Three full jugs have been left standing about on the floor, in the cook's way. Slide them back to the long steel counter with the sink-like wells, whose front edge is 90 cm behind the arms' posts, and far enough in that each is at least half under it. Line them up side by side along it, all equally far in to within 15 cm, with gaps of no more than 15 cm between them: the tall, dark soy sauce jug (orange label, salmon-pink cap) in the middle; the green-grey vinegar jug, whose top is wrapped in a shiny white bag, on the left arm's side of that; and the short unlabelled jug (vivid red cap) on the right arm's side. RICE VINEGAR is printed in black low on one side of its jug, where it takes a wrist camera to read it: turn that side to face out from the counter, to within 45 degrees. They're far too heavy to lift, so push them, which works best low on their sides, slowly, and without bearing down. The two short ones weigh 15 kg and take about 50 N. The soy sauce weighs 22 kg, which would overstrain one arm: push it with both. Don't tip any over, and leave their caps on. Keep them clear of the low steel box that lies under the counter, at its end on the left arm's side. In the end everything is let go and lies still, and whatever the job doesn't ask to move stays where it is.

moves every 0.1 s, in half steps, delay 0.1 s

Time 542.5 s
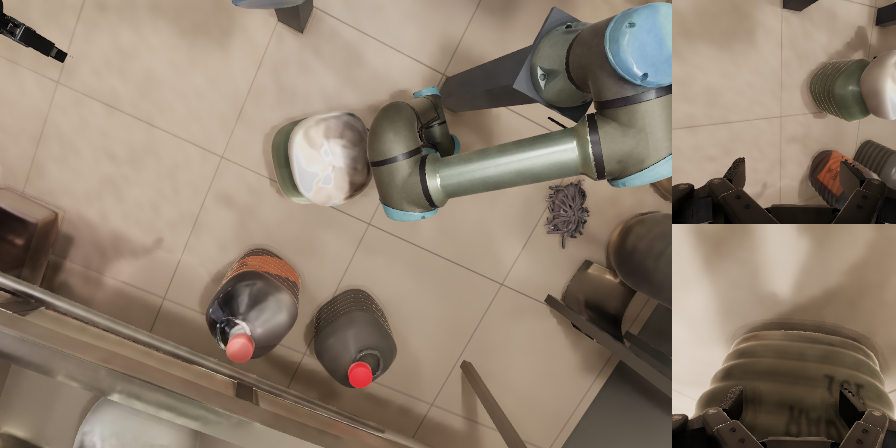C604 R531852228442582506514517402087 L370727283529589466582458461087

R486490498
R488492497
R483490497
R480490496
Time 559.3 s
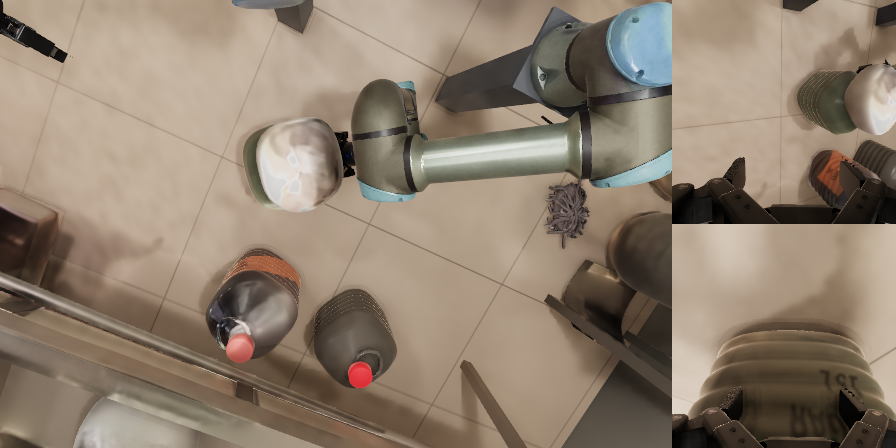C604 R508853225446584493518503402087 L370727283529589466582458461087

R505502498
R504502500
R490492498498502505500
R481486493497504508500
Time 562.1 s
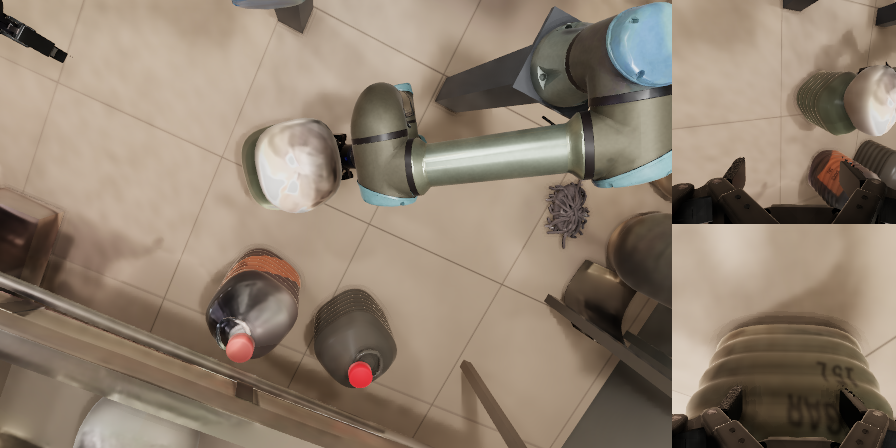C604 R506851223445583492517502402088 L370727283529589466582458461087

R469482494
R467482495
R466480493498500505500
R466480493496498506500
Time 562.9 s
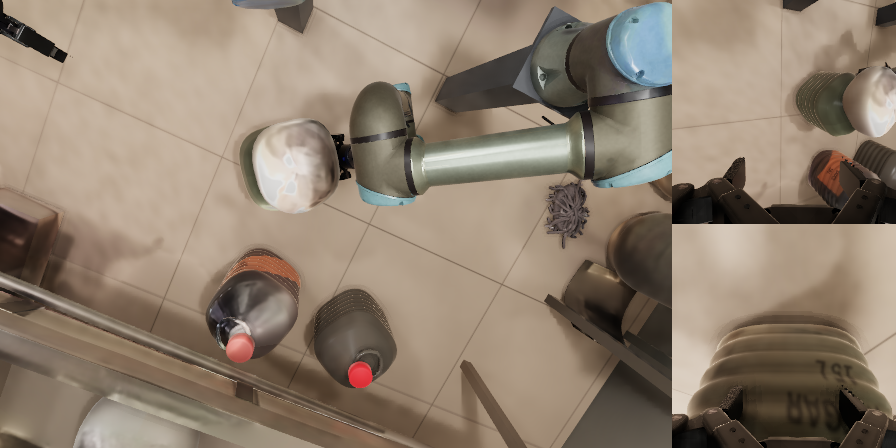C604 R505851223446584492518502402087 L370727283529589466582458461087

R500500500500500500500
R500500500
R506504499
R504504498
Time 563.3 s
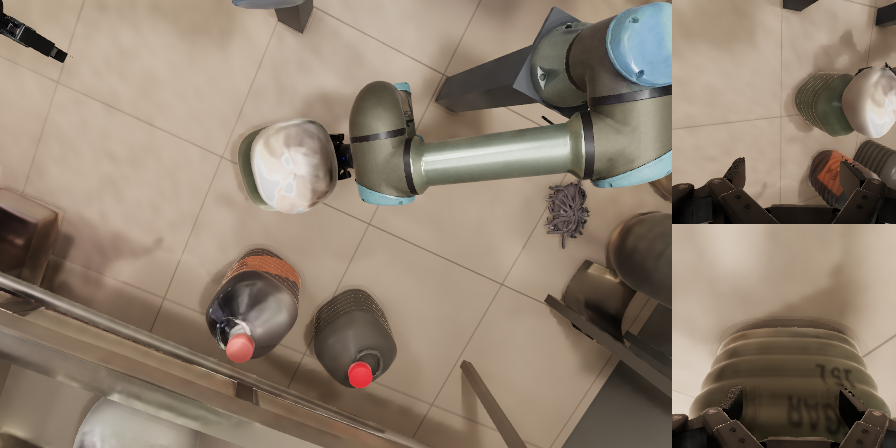C604 R505850223446584492518502402087 L370727283529589466582458461087

hold
R490490498498502505500
R480484494497502508500
R480484494499502507500
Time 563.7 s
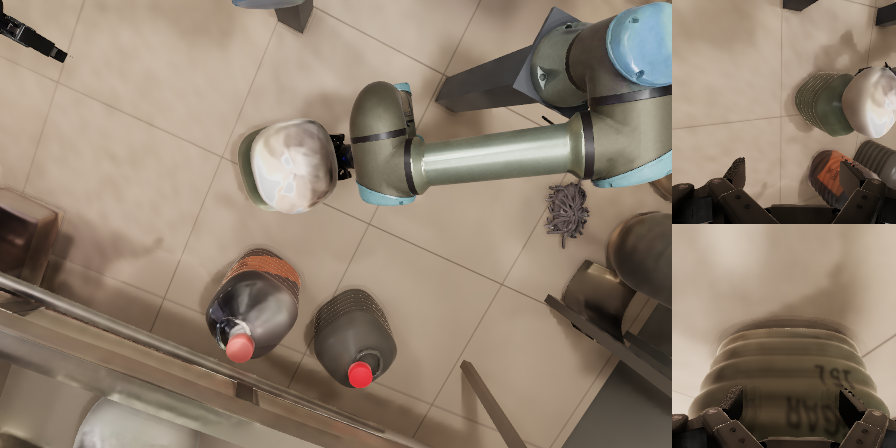C604 R504849222444582492517501401087 L370727283529589466582458461087

R485490496
R485488496
R482486495
R480486494
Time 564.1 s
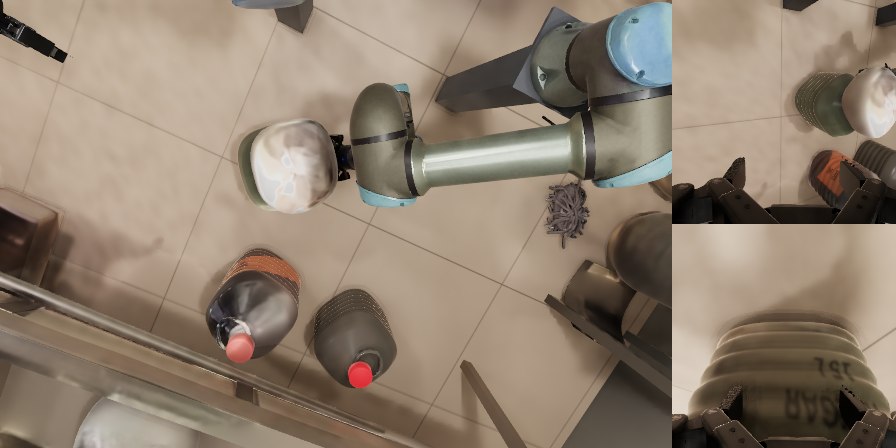C604 R504849222444582492517502401088 L370727283529589466582458461087

R475484494
R473484494
R471484493
R465480496
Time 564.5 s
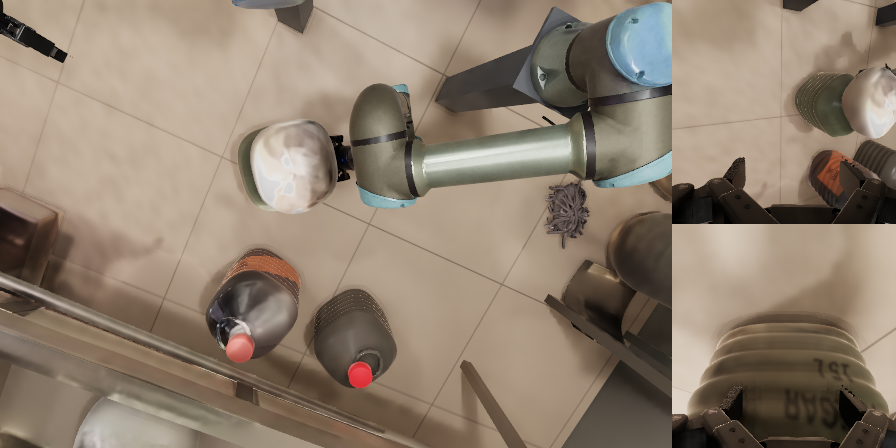C604 R504849222444583492517502401088 L370727283529589466582458461087

R464482494
R459478497496500506500
R456480496
R457478497496498506500
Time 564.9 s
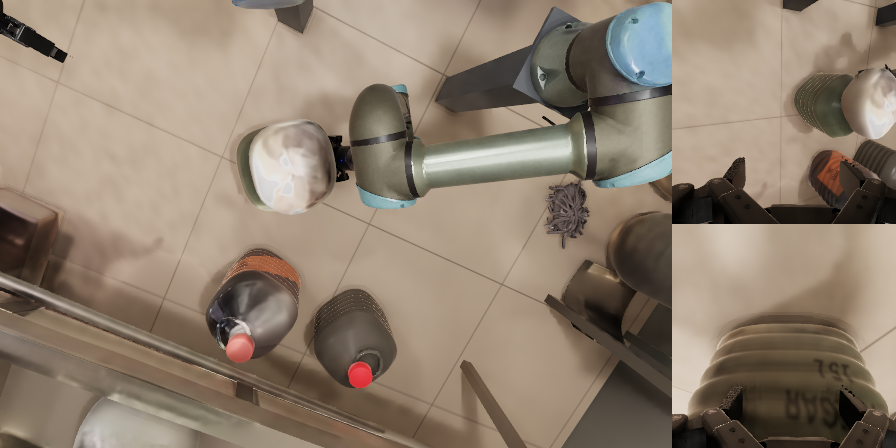C604 R503849222445583492517502401087 L370727283529589466582458461087

R454480495495498504500
R454478496498498505500
R454480495498498505500
R456478496499498507500
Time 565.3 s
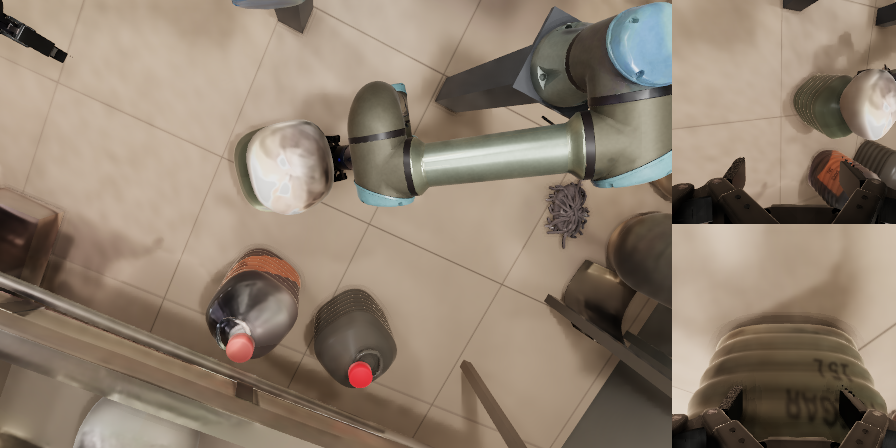C604 R501849222445583491517501402087 L370727283529589466582458461087

R454482496498498505500
R500500500500500500500
R500500500
R509502500
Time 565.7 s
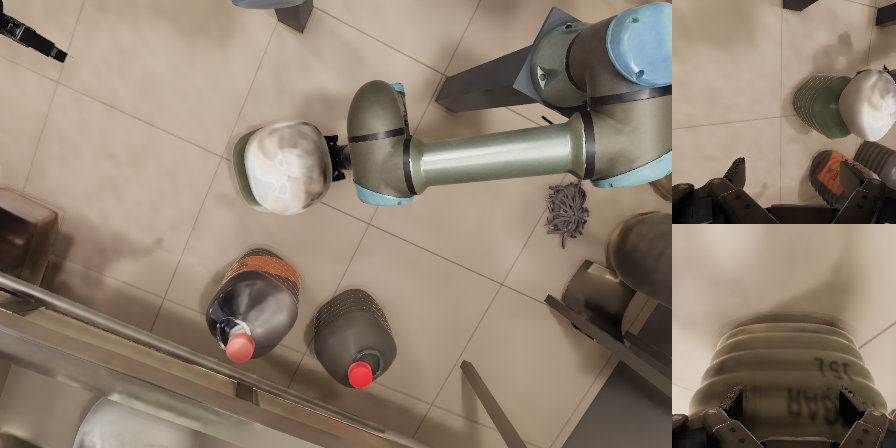C604 R500849222445583491518501402087 L370727283529589466582458461087

R506502499
R504502500
R492492497499500503500
R480484496498498505500
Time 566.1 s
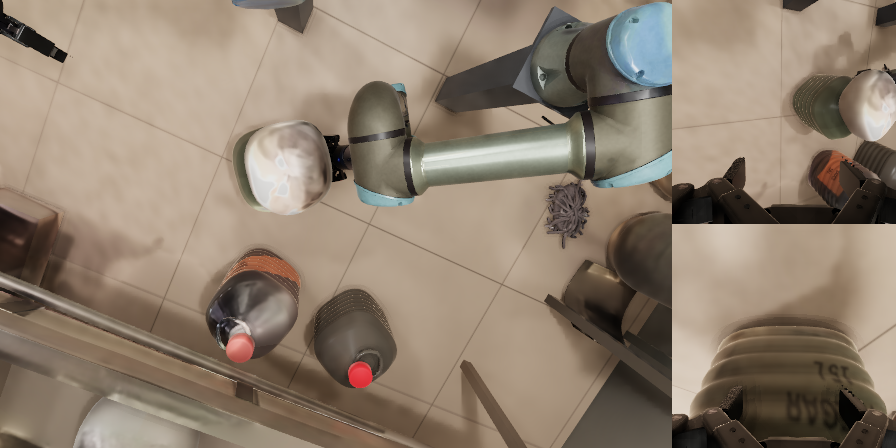C604 R501849222445583491518501402087 L370727283529589466582458461087

R480484494
R480486496
R485488496
R483486497
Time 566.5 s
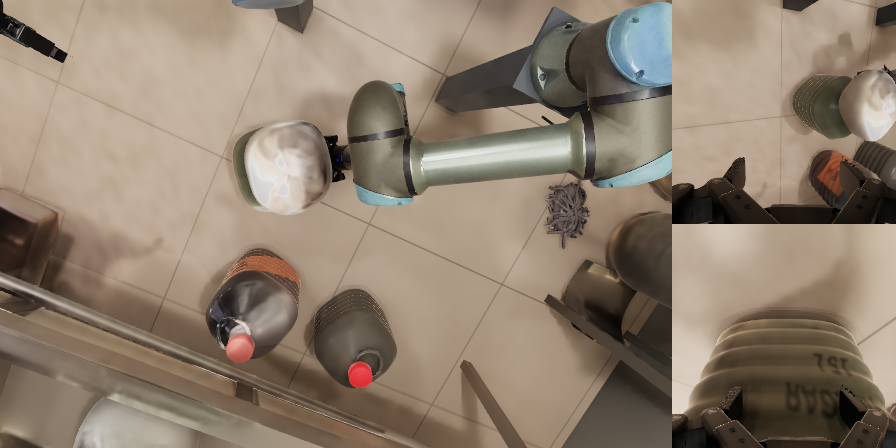C604 R499848221444582490518501402088 L370727283529589466582458461087

R479484496
R476484495
R473484494
R471482493
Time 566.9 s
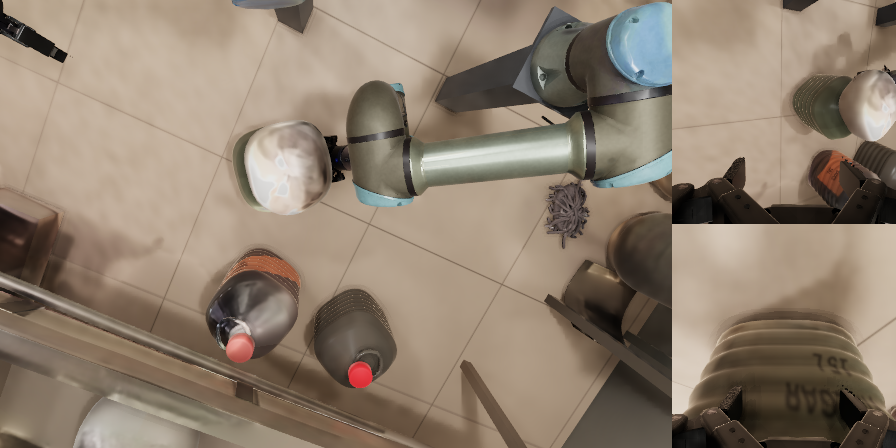C604 R499847221445583491518501402088 L370727283529589466582458461087

R469482494
R466480493498500505500
R466480493498500505500
R464478494498498505500
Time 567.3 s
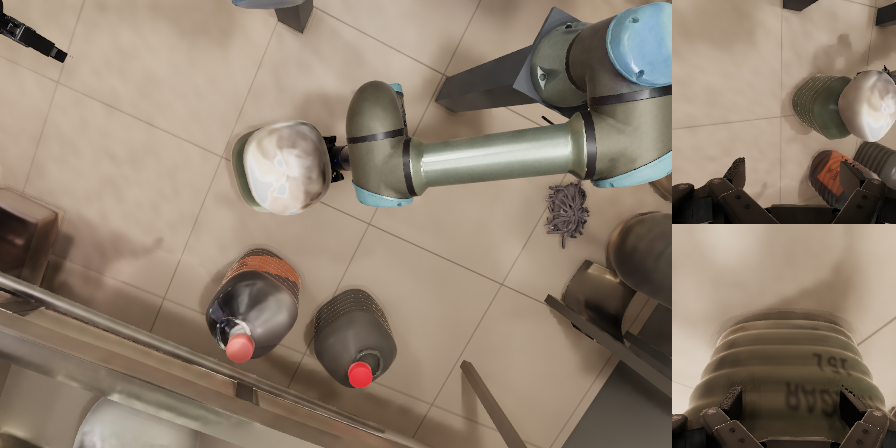C604 R498847221445583490518501402088 L370727283529589466582458461087

R464478494498498505500
R463478497498498505500
R465478496498498505500
R465480496499498507500
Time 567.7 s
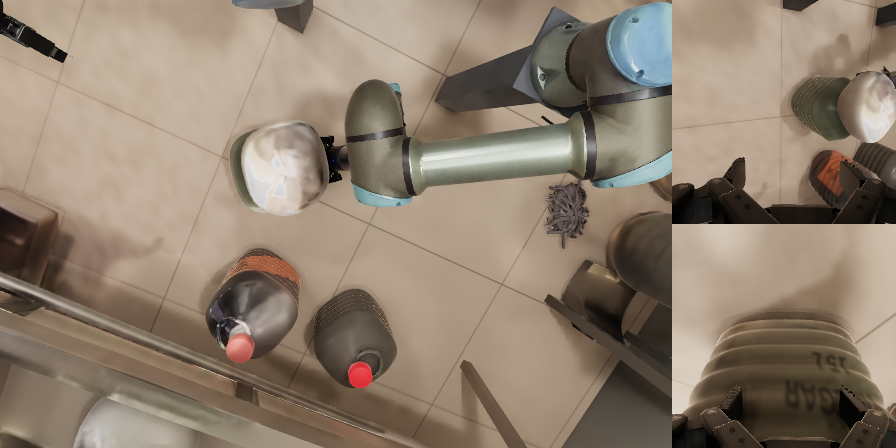C604 R498847221446583490519500402087 L370727283529589466582458461087

R454474495499498507500
R458478495498498505500
R454474495498498505500
R451476494498498505500
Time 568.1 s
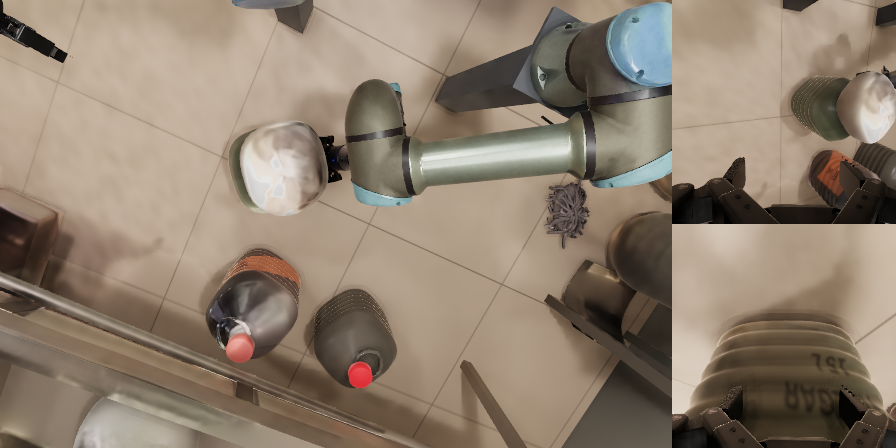C604 R497847221445583490519500402087 L370727283529589466582458461087

R500500500500500500500
R500500500
R505502502
R504502498
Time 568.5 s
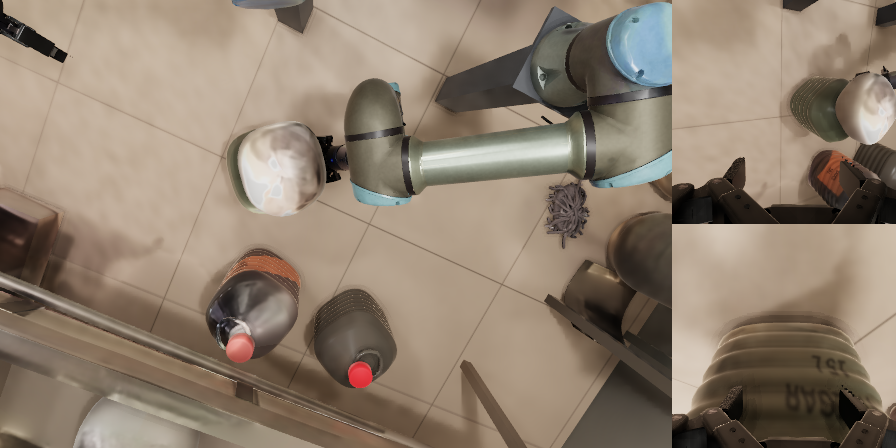C604 R496847221446583490520500402087 L370727283529589466582458461087

R504502500
R505510502499498503500
R508522503
R511532506498496505500
